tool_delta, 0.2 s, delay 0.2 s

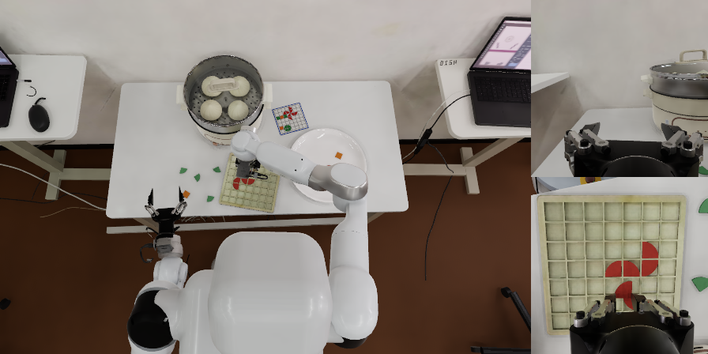R -54 1357 455, 1 100 5, -98 0 19, 25. L -333 1202 337, -13 18 98, 99 8 12, 90. Camera 1396, 1 95 30, 100 -1 0

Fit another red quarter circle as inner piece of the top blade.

R502514516500500499495
